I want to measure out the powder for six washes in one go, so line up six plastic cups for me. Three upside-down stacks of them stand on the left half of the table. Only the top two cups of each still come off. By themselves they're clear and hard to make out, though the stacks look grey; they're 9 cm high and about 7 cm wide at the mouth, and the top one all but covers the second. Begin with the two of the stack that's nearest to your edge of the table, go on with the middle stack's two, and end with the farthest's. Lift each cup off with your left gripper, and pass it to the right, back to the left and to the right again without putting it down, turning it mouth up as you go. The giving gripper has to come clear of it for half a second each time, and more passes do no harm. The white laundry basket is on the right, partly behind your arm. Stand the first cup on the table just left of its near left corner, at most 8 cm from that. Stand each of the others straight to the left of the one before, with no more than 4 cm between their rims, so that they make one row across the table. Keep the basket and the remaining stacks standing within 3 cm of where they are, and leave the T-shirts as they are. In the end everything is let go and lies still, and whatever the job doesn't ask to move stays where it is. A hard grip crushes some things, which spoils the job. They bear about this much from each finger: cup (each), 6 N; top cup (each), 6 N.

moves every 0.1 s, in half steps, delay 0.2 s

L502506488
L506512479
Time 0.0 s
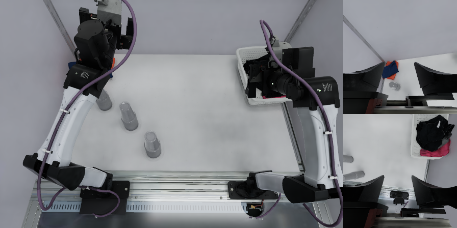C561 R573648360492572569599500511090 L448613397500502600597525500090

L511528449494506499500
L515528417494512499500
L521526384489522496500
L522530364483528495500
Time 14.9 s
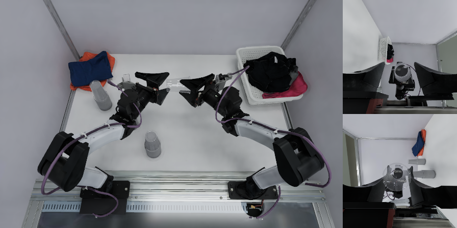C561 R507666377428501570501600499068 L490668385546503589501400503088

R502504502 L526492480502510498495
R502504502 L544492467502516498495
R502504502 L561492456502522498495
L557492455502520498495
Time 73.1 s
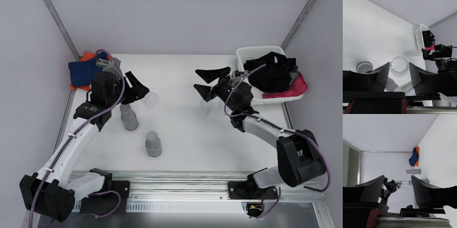C561 R523667388441503581503600498088 L471670372547541578574433490054

R492502486499494504500 L600470518492490407500
R492502486499494504500 L598456520495488406500
R492502486499494504500 L592446520495486406500
R492502486499494504500 L589444524497484414500
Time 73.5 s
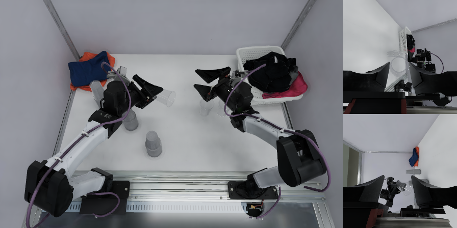C561 R523667388441503581503600498088 L487672373558525577542409498054

R492502486499494504500 L587446526499484425500
R492502486499494504500 L555460522502486445500
R494500489 L523474516502488464500
R496496491 L496478513502488478500
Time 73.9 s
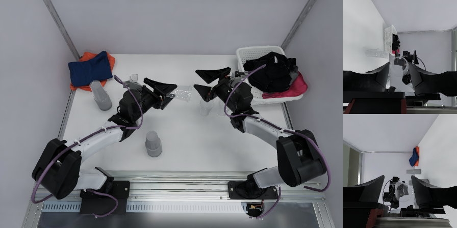C561 R523667387441503581502600497088 L502670375561508579510401502054

R495494493 L492482509502492486500
R495496493 L492492509499494492500
R495496493 L495500507499496496500
R497496493 L497506506
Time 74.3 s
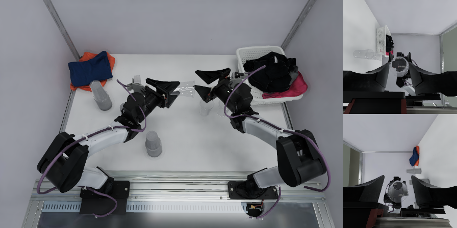C561 R523668387441503581502600497088 L503666376559502581502400500054

R497496493 L497508504
R495496493 L497508504
R495498493 L497510504
R495496493 L497510504
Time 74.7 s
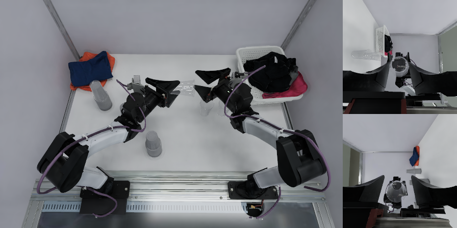C561 R523667387441503581501600497088 L502666376558500581501400500054

R497496493 L497510504
R497498493 L497510506
R495498493 L497510506
R495498493 L497510504
R497496493 L497510504
R487496481502494500500 L497514506494496499500
R475496467502490500500 L497518508494496499500
R457496456502484500500 L497518506494496499500
R448490450502482500500 L497518506494496501500
R450480452504482503500 L499514504
R455480455504484503500 L499510504
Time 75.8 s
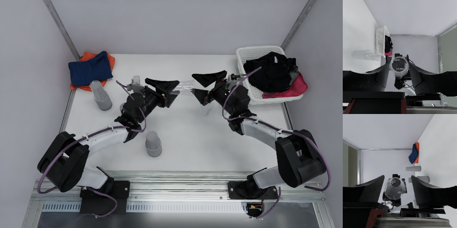C561 R517669382436505577502600496088 L502667376558501582501400501054

R468482464504488503495 L500506502498500500500
R477484471504490501495 L500500502
R489484480504494501495 L500500500
R498484487504496501495
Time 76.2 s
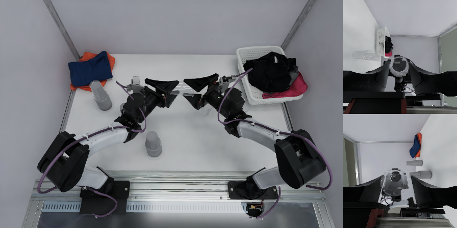C561 R510669377430504572502600496085 L502667377557501582501400501054

R502484490504498501495
R502484490504498501495
R502484490504498501495
R502484490504498501495
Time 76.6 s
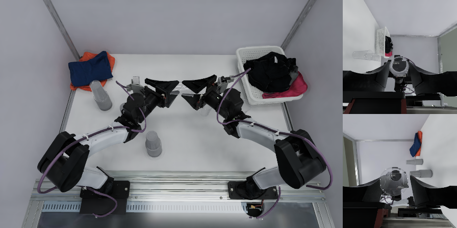C561 R510669377430504571502600496079 L502667377557501582500400501054

R502484490504498501495
R501488492504498501495
R501494494502498500495
R499504496500498500495
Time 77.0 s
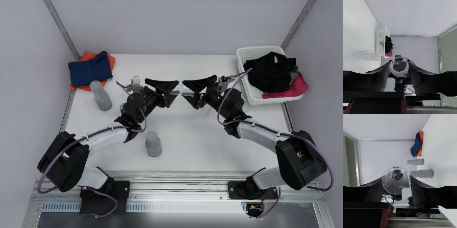C561 R510667376430502571501600498073 L502667377557501582500400502054

R498504498500498500495
R498502498500498500495
R498498498500498500495
R498498498500498500495
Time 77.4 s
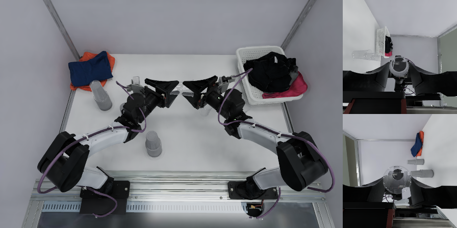C561 R510667376430503571501600498068 L502667377557502582500400502054

R498498498502498500495
R498498498502498500495
R498498498502498500509
R498498498 L500500502502500502536
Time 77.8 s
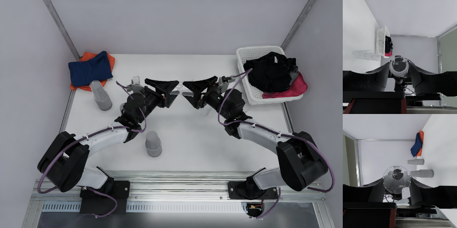C561 R510668376430503571501600498065 L502667377557502582500400502054

R498496498 L497500504502500502536
R498496500 L488498512504496501526
L478490518506492499500
L459488533506486499500
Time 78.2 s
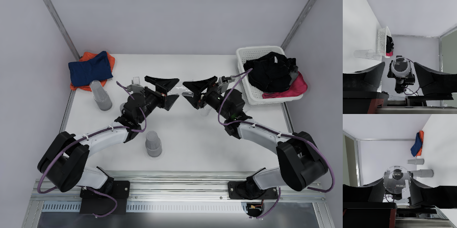C561 R510668375430503571501600498065 L502668377557504582501400504089

L448490541506484499500
L448490540506484499500
L453488534506486499500
L474488518506492499495
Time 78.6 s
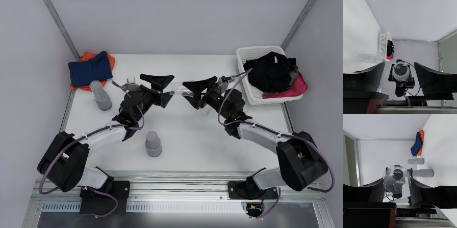C561 R510667375429502571501600498065 L494668382550504587501400504089

L490488508506496499495
L512488492506504499495
L527488483506508499495
L544488469506514499495
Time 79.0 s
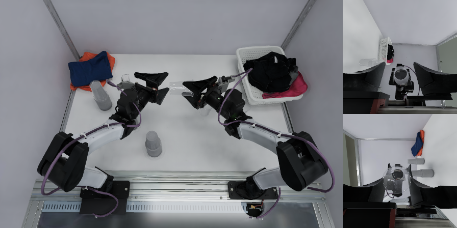C561 R510667375429502571501600498065 L491668384547504588501400504085

L561488456506518499495
L559488456506518499495
L547488462506516499495
L528488479506510499495
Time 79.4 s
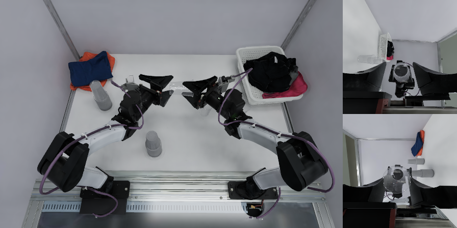C561 R510667375429502571501600498065 L499668379554504584501400504078

L514488490506504499495
L507488495506502499495
L507488495504502499495
L507488495504502499495
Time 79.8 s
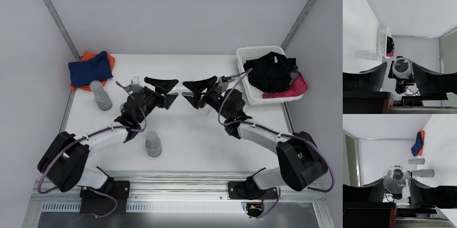C561 R510667375429502571501600498065 L501668377556504582502400504072

L507488495504502499495
L507488495504502499495
L507488495504502499495
L507490495504502499495
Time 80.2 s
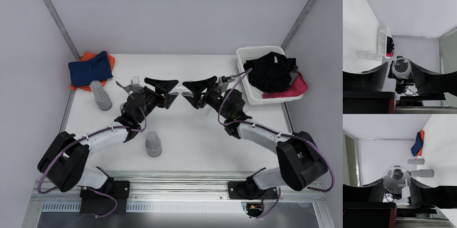C561 R510667375429502571502600498065 L501668377556504583502400504066

L507490495504502499495
L505492495504502499495
L505494495504502499495
L505494495504504499495
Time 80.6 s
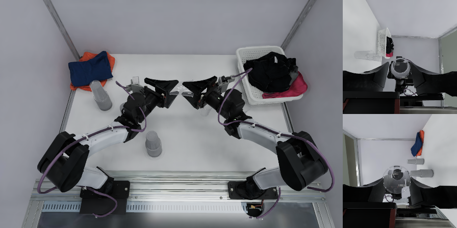C561 R510667375429502571502600498065 L501668377556503583501400503060

L505496495504504499495
L505496495502504500495
L505498495502504500495
L505500495502504500495
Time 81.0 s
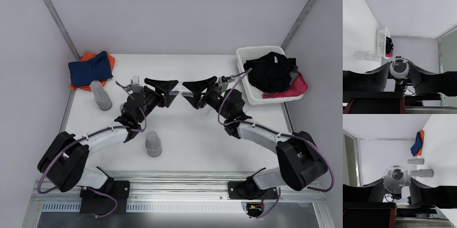C561 R510668375429502571502600498065 L501667377556502583501400502054

L505500495502504500495
L505500495502504500495
R504498503500502500524 L505500495502504500509
R507496505500504500524 L505500495
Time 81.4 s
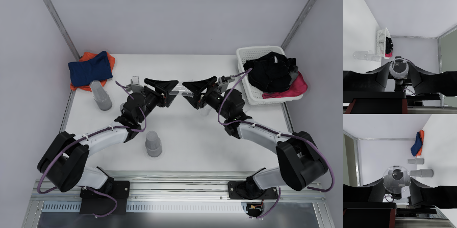C561 R510668375429502571502600498065 L501667377556502583501400502053

R518498515500506500518 L505500495
R528498523500510500500 L505500497
R547498535500516500500
R559500543500520500500
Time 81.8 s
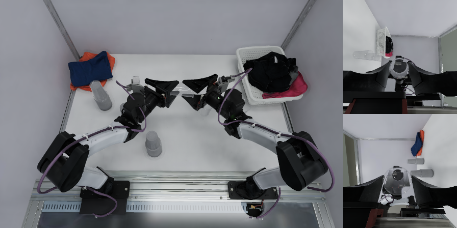C561 R511667376430502571502600499089 L502667377557502582501400502053

R560500541500520500500
R554500536500518500500
R533500522500510500500
R517500509
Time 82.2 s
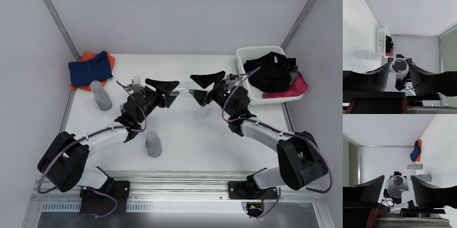C561 R518667382436502577501600498089 L502667376557502582501400502053

R493500495498498500500
R475500483498494500500
R457500468498486500495
R439502455498482500495
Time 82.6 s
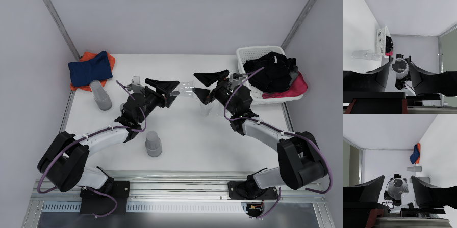C561 R521667384438502579501600499089 L502667376557502582501400501053

R441502455498482500495
R450502461498484500495 L500504502
R472502477498492500495 L500504502
R488502488498496500495 L500504500
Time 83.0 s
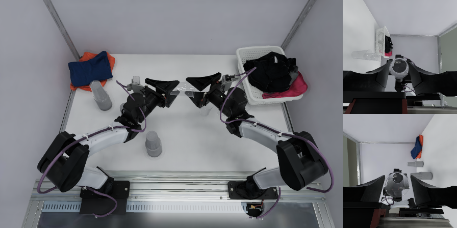C561 R512667378431502573501600499084 L502666377557501582500400501053

R495502495498498500495
R497502495498500500495 L498504502
R497502495498500500495
R497502495498500500495
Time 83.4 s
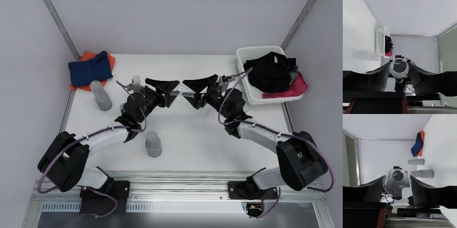C561 R510667376430502571501600499076 L502666377557501582501400501053

R497502495498500500495
R497502495498500500495
R499502496498500500495
R500502498498500500495
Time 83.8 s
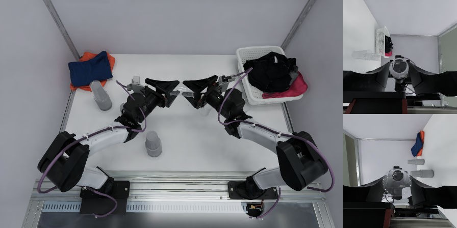C561 R510667376429502571501600499070 L502666377557501582501400501053

R502502498498500500495
R502502500498500500495
R502502498498500500495 L500504500
R502502500498500500495 L500504500
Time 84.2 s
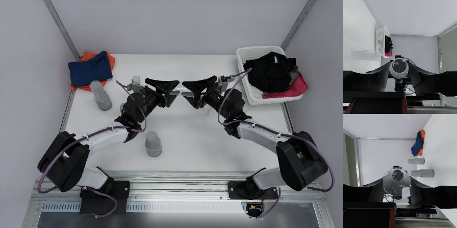C561 R509667375429502570501600499066 L502666377557501582500400501053

R502502500498500500495 L500504500
R502502500498500500509 L495504503498498500537
L493504507498496502537
L481504517498492502526
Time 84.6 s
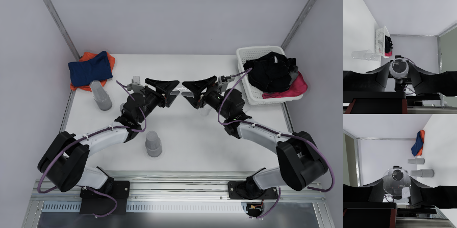C561 R509667375429502570501600499065 L502666377557501582500400501063

L471504523498490502500
L443504535498490502500
L424504541498492502500
R507506507500502498500 L398504535497496518500
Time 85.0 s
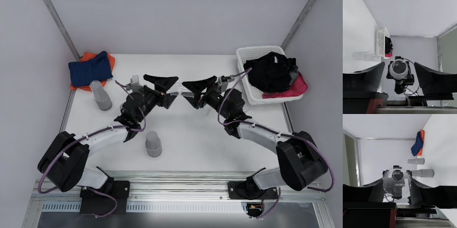C561 R509667375429502570502600498065 L499666379555501584500400501089

R511510516501502494500 L387504520494500535500
R516520525502502478500 L386500502492504555500
R519532532501500462500 L390486491492506568500
R518548534502500441500 L397486486492508578500
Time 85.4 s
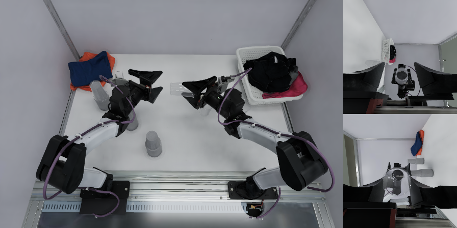C561 R510667376430504571503600498065 L479669387547510587512401505089

R517566529501498427500 L394506481487508583500
R517586521498496418500 L390528478480506588500
R521598520495498412500 L385536475476504587500
R523610518494500408500 L383532473476504587500
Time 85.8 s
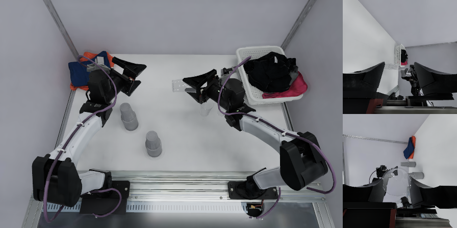C561 R512669381432519571527596501065 L461663389540525588546411505089

R525618517493502405500 L379528474478502588500
R523624510493502403500 L376532478476502587500
R522622504493500403500 L372534479476498589500
R524616502495500404500 L367534482478496590500
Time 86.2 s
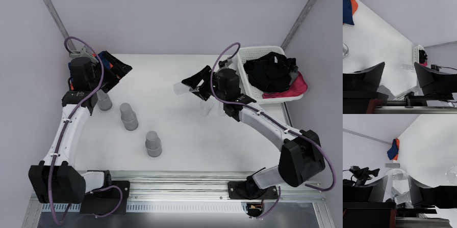C561 R514676385442539572557582501065 L446662388528541587573432509089

R528608503495502406500 L365530484480496588500
R532604502496502406500 L365542494483496586500
R534598502497504404500 L365550502483494582500
R537604498499502402500 L392568513487496563500
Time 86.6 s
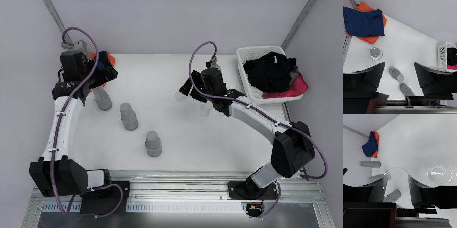C561 R514689385464561571587550501065 L426667388504556583595472515089

R539608497500502398500 L415584521490496543500
R540620495500502421500 L446566517496498524500
R539624497500504441500 L469536513500498514500
R538590501500504464500 L484500509504498509500
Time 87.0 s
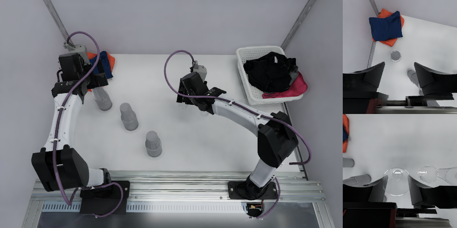C561 R514701385487570571599517502065 L414677390490560579599495516089

R535562500500504476500 L488484508509498506500
R520530502500502486500 L491488503505498505500
R514516502501502492500 L492492501
R514518500499502492500 L494496497
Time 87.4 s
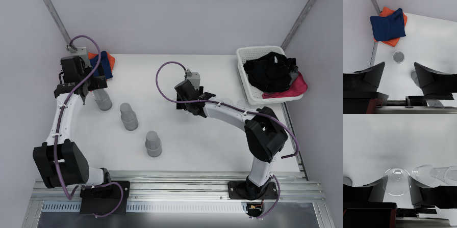C561 R517710385498571571600502502065 L412680391488560579599499515089

R514518499499502492500 L494496497
R514518499499502492500 L494496497
R514518499499502492500 L494496497
R514518499499502492500 L494496497
R514518499499502492500 L494496497
R514518499499502492500 L494496497
R513518498499502492500 L494496497
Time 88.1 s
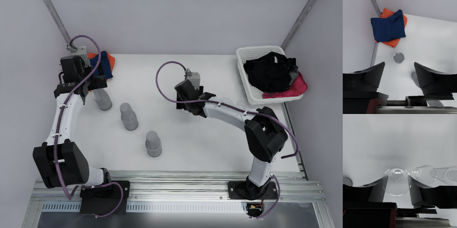C561 R517710385498571571600501501065 L412680392488559580599499515089

R511518498499502494500 L494496497
R509516497 L496496497
R505514497 L498496498
R505514497 L498496498
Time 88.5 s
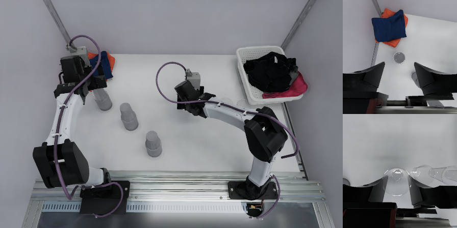C561 R518711385500570571600499500065 L411680392487559579599500516089

R505514497 L498496498
R503514496 L498496498
R503512496 L498496498
R503512496 L498496498
R503512496 L500498498
R503512496 L500498498
R503512496 L502498498
R503512496 L501498496
R503512496 L501498496
R503510496 L501498496
R502506498 L502496498
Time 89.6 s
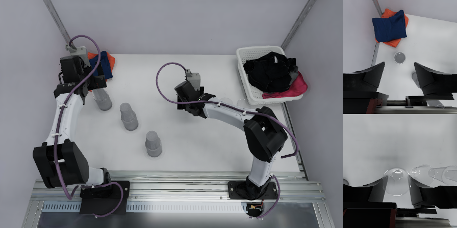C561 R518712385501570571600499500065 L411680391487559579599500517089

L502496498
L502496498
L502496498
R499506504 L502508502500500500495
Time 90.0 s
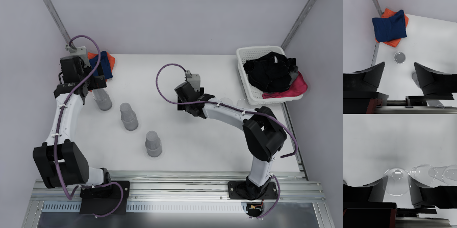C561 R519713385501571571600498500065 L411680391487559579599500517089

R499514506 L499518506500500500495
R499526508 L500540514500500500495
R499536508 L498560520500500500495
R499538506 L497572528500500500495
R497536508 L496582536500500498495
